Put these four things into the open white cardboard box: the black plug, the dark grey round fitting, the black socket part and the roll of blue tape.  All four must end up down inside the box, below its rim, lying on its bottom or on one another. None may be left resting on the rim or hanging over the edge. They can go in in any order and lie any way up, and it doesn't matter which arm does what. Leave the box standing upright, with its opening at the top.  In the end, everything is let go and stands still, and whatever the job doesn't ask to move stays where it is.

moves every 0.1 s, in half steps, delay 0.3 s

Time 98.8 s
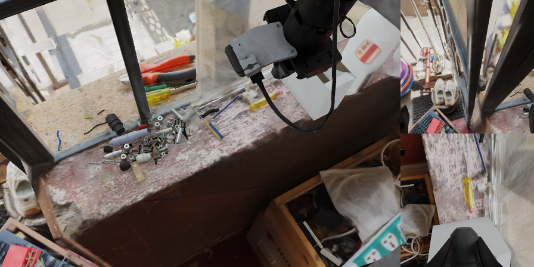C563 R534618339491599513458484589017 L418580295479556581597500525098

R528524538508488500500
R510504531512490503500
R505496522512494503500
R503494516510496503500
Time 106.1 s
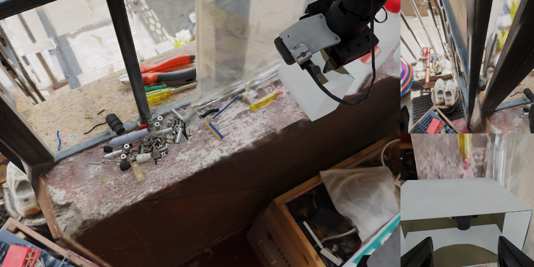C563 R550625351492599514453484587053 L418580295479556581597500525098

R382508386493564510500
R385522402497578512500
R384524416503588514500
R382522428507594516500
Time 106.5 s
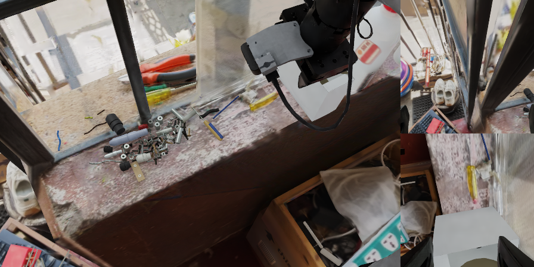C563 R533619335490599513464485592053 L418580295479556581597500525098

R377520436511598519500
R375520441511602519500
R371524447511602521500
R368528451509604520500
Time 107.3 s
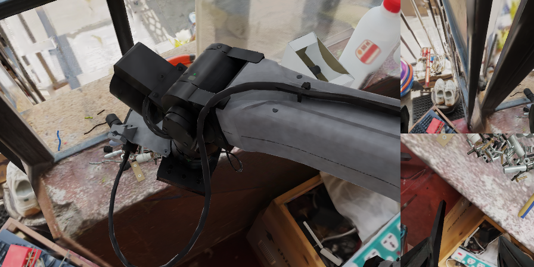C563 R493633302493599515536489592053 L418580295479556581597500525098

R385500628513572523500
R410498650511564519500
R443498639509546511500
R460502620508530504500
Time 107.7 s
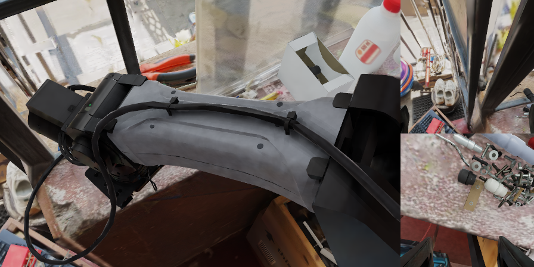C563 R471640305493598518570492571053 L418580295479556581597500525098

R476506579506514500500
R483508555506506498500
R496502532
R497496524
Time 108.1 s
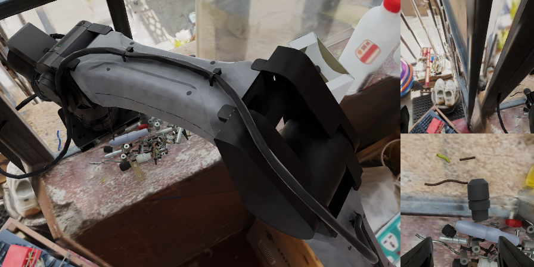C563 R459642327491597522585496552053 L418580295479556581597500525098

R499490520506500498500
R499490520506500500500
R497490520506500500500
R499492520506500500500
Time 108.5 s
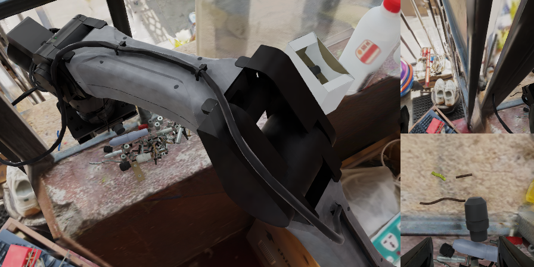C563 R458644328492597521586495551053 L418580295479556581597500525098

R499492518506500500500
R499496514
R500500508
R498500504
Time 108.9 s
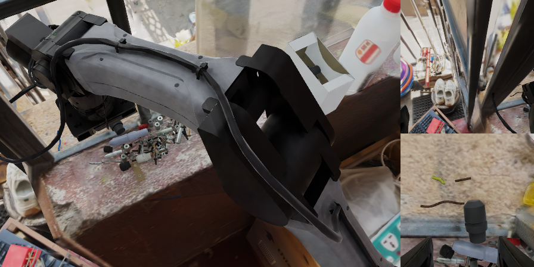C563 R458643330492597522586495551053 L418580295479556581597500525098

hold
hold
hold
R500508504
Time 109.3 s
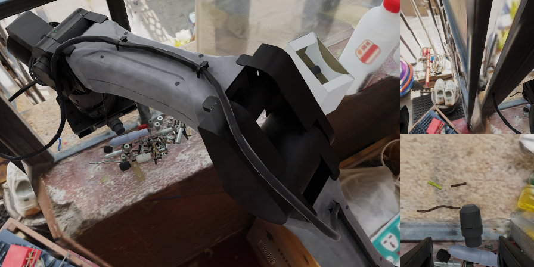C563 R458643331493597524586494551053 L418580295479556581597500525098

R502518506
R502526506500502500500
R506534504
R508538500
R508540496
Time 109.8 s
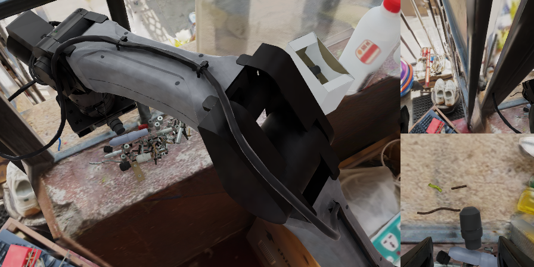C563 R458643332491597525586495551053 L418580295479556581597500525098

R506536498
R504536498
R504534498
R504534498
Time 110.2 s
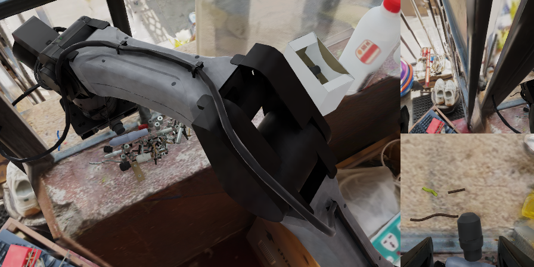C563 R458647332492597524586494551053 L418580295479556581597500525098

R506528496
R506520496
R506516496500502500495
R506512496500502500495
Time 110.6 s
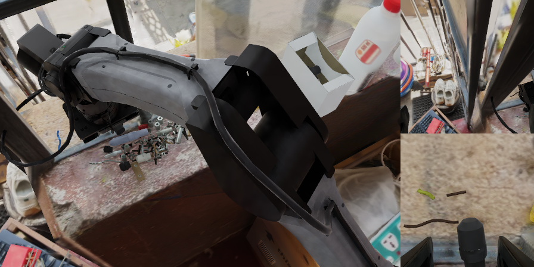C563 R458651332492597524586494551053 L418580295479556581597500525098

R506512496498502498490
R504504498498502500490
R502500500500502500490
R502500500500502500490
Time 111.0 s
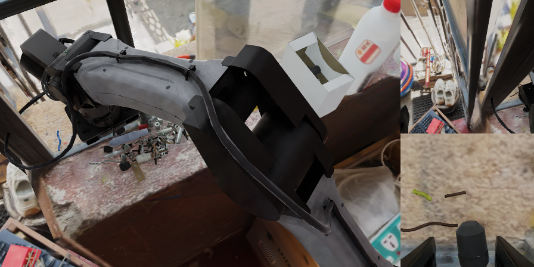C563 R459653332493597524586494551046 L418580295479556581597500525098

R502500500500502500490
R502500498500502500490
R502500498500502500490
R500500500500500500490
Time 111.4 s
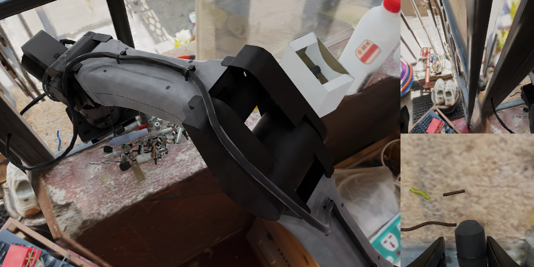C563 R459653332493597524586494551032 L418580295479556581597500525098

R498496500500500502490
R498496500500500502490
R498496500500500502491
R498496500500500500495
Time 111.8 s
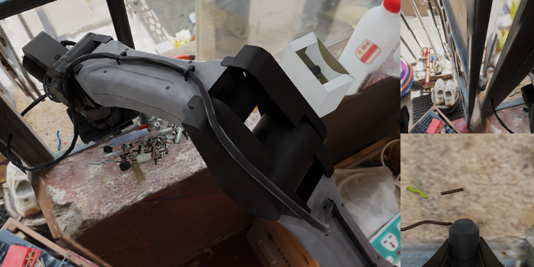C563 R459653332493597524586494550018 L418580295479556581597500525098

R498496500500500500495
R500496500500500500495
R500496500500500500505
hold
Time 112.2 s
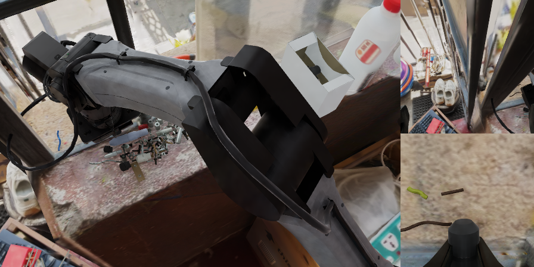C563 R459653332493597524586494550018 L418580295479556581597500525098

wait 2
R500478500
R500458500
R500434496500498500500
R500418494502496502500
R514416465502486500500
R525414437502476498500
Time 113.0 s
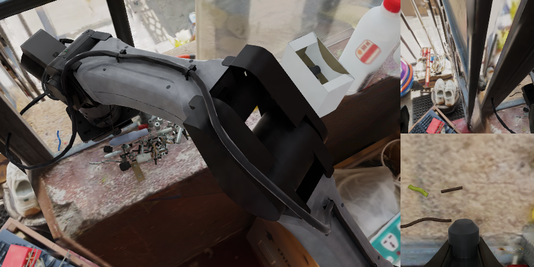C563 R459651332494597524586493550018 L418580295479556581597500525098

R547428404502458494500
R560448381501444490500
R589462403501428486500
R605462443503418488500
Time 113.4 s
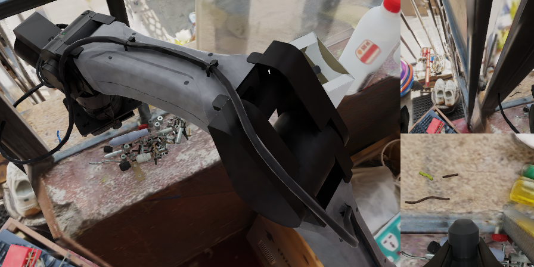C563 R464639326493597524583492555018 L418580295479556581597500525098

R620454498505408490500
R632450537505400490500
R635454557505392488500
R635462557501382484500
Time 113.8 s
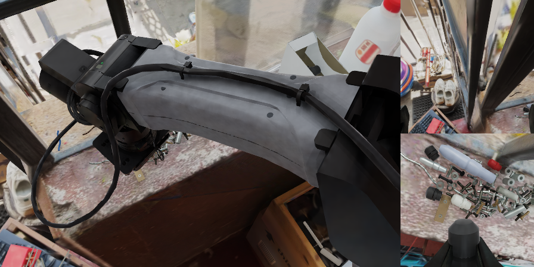C563 R479635313495598520563487577018 L418580295479556581597500525098

R635472553499378480500
R636476551497376480500
R636476551495382482500
R631472557497386484500
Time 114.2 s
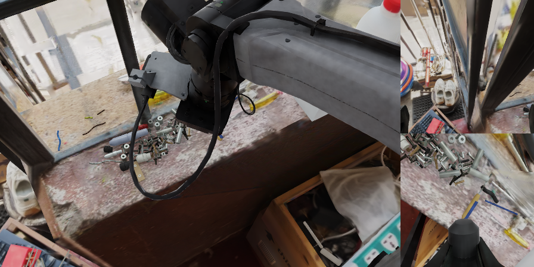C563 R507626327493598521520481596018 L418580295479556581597500525098

R623472564499402490500
R619486564494416492500
R601504553490438495500
R584512544490456499500
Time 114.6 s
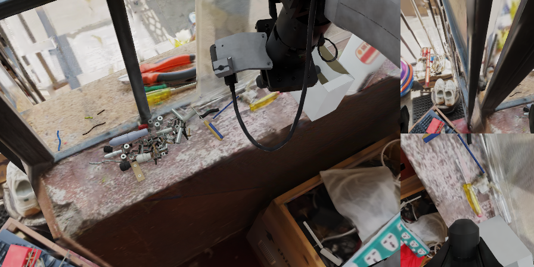C563 R533621340495598519476480595018 L418580295479556581597500525098

R549518527492468504500
R525520515492474506500
R502516504494480506500
R490510499494484508500
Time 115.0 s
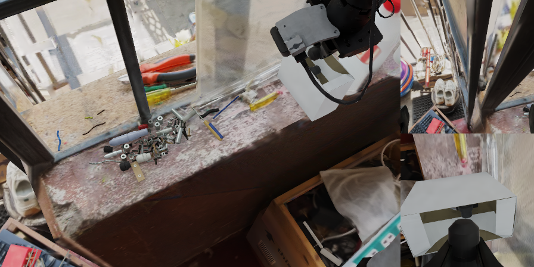C563 R550621350497598517459483590018 L418580295479556581597500525098

R486504495496488508500
R486504495496492508500
R488506495496492506500
R490506495496494506500
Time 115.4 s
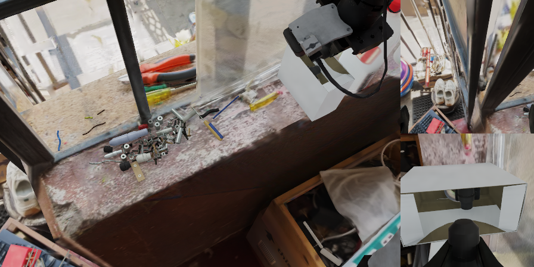C563 R553623352496599516453484587018 L418580295479556581597500525098

R490506495496494506500
R494504496496496504500
R496502496
hold
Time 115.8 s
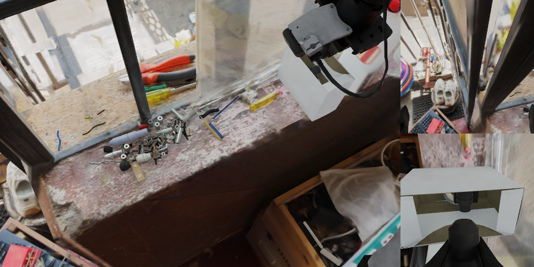C563 R552623352494599515452484586018 L418580295479556581597500525098

hold
hold
hold
R500502496498502498500
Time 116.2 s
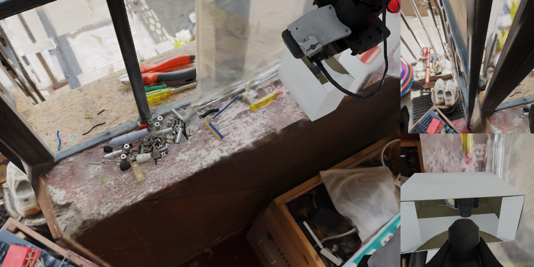C563 R551624351492599513450485585018 L418580295479556581597500525098

R501506490496504498500
R499508490496504496500
R499514490494504496500
R500520492492506494500
R502520492492506494500
R502524492492506494500
R502524494494506494500
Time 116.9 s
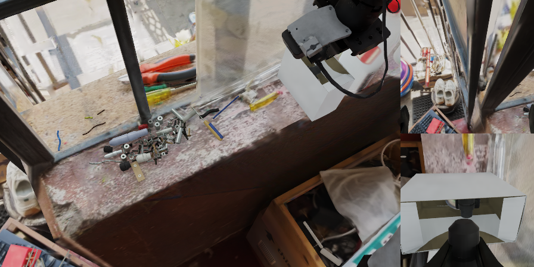C563 R551624351492599513451485586018 L418580295479556581597500525098

R502522494494506496500
R500528494496504496500
R500532494496504496500
R500530496496504496500
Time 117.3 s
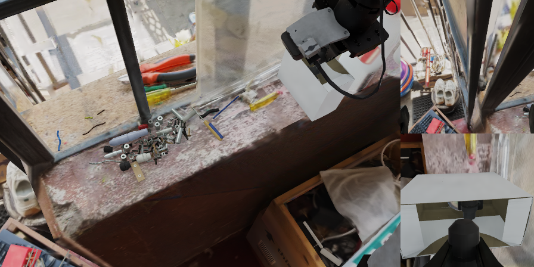C563 R552625351493599511452487587018 L418580295479556581597500525098

R500528502
R500528502
R500528500
R498530500
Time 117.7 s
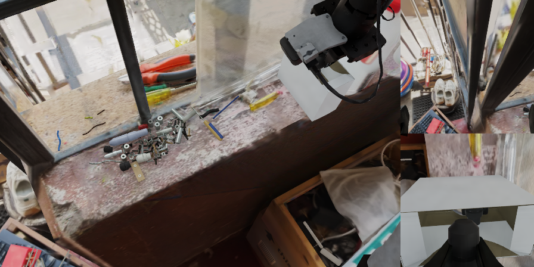C563 R552628350493599509452489587018 L418580295479556581597500525098

R498530502
R498530500
R498530500
R498530500
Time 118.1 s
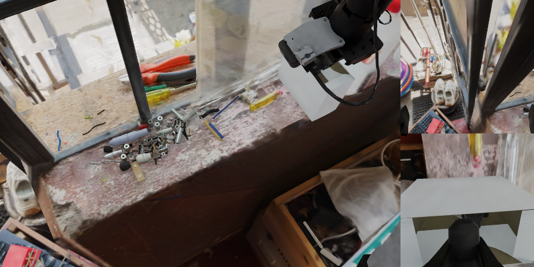C563 R552630350493599509453489587018 L418580295479556581597500525098

R498528502
R496530500
R496530500
R496528500
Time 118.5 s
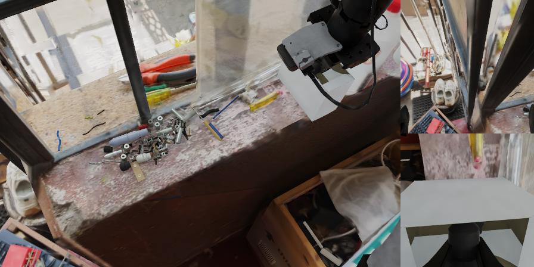C563 R552633351493599509453489587018 L418580295479556581597500525098

R496528500
R496530500
R494528498
R496524498
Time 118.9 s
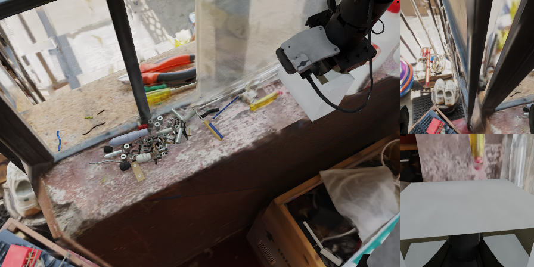C563 R552635351493599509453489588018 L418580295479556581597500525098

R496518498
R496514498500502496514
R496514496500502496509
R496514496
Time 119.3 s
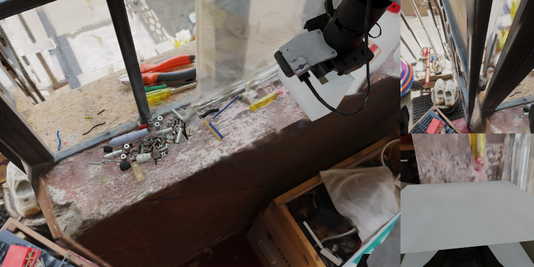C563 R552637351493599509453489588018 L418580295479556581597500525098

R496510496
hold
hold
hold
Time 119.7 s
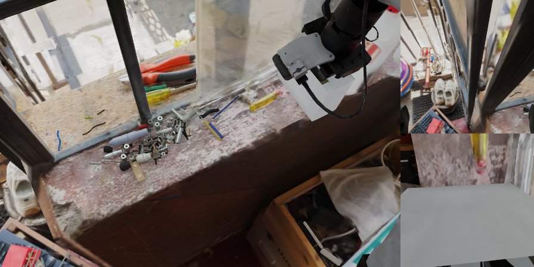C563 R551639351494599509453490588027 L418580295479556581597500525098

hold
hold
hold
hold
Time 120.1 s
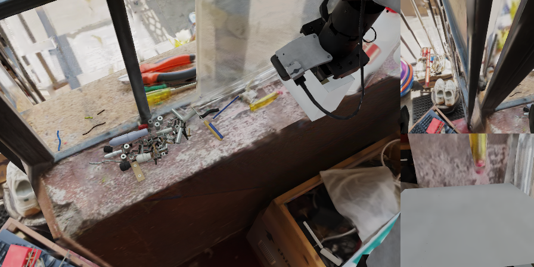C563 R551639351495599509454490588027 L418580295479556581597500525098

R500482498
R502464496
R502444494
R504424496
R504408494502504500500
R507398488502508500500
R513394477502516500500
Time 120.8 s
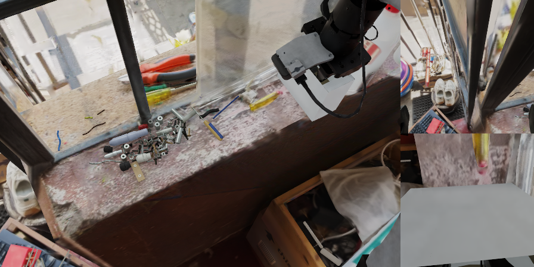C563 R551637350495600508454491588027 L418580295479556581597500525098

R518394465500524500500
R518414461498522500500
R516432463498518500500
R513456473498512500500
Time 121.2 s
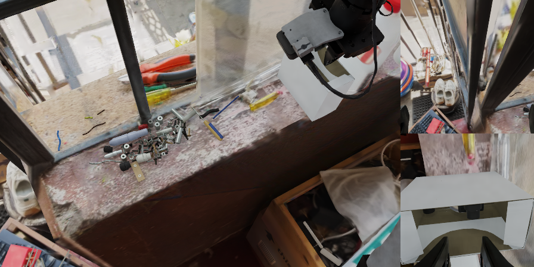C563 R551625350496599510457489590027 L418580295479556581597500525098

R513470481498508500500
R512476493502506500500
R512476497
R510476499504504500500
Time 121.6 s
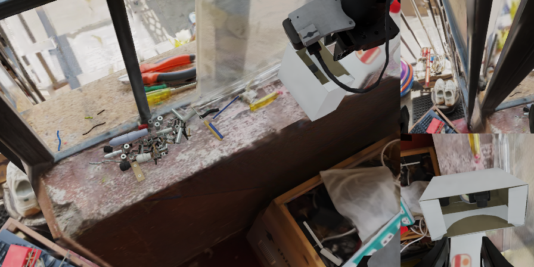C563 R552617346496600508463491593027 L418580295479556581597500525098

R510476499
R508478498
R504484498
R502492498
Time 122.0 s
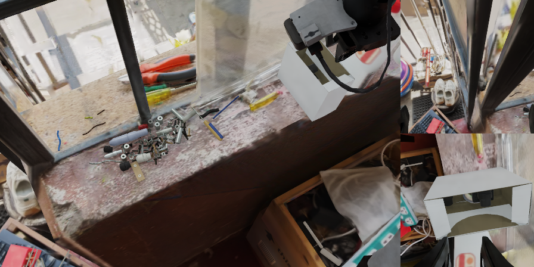C563 R552617346496600508464492593027 L418580295479556581597500525098

hold
hold
hold
hold
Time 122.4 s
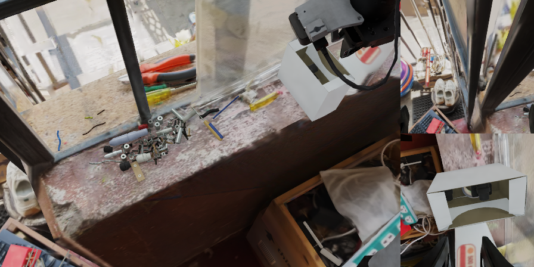C563 R553614345496599509465490593027 L418580295479556581597500525098

hold
hold
hold
hold
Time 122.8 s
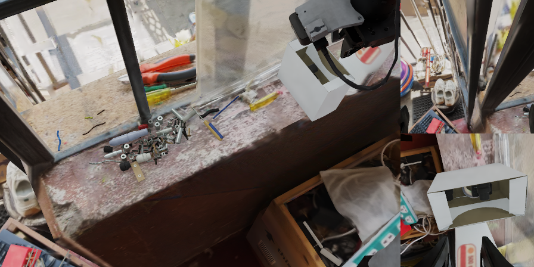C563 R553614345496599509465490593027 L418580295479556581597500525098

hold
hold
hold
hold
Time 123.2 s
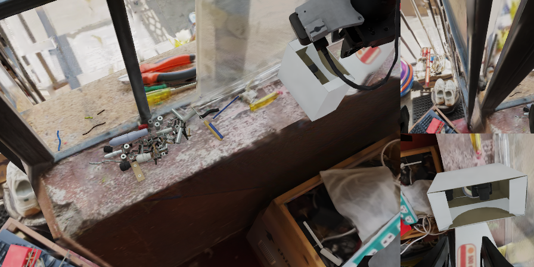C563 R553614345496599509465490593027 L418580295479556581597500525098

hold
hold
hold
hold
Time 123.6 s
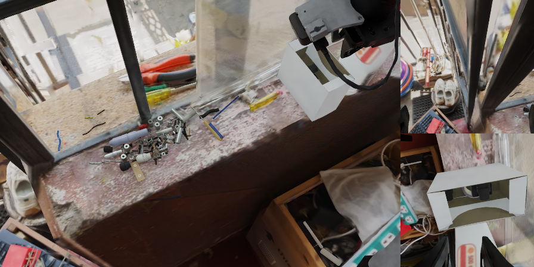C563 R553614345496599509465490593027 L418580295479556581597500525098

done
